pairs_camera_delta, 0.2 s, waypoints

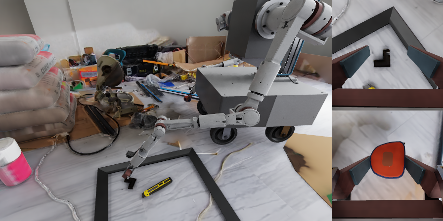R 205 -113 1570, -48 69 54, 27 -47 84, 67. L -193 299 815, -52 67 52, 24 -47 85, 78. Camera 733, 0 -87 -49

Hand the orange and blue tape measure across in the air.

R: position x=-5 y=+1 z=-1 rotation rx=+0.1 ry=-1.0 rz=-0.5 grip=-40 | L: position x=+1 y=+3 z=+1 rotation rx=-0.1 ry=+0.2 rz=-0.3 grip=+1
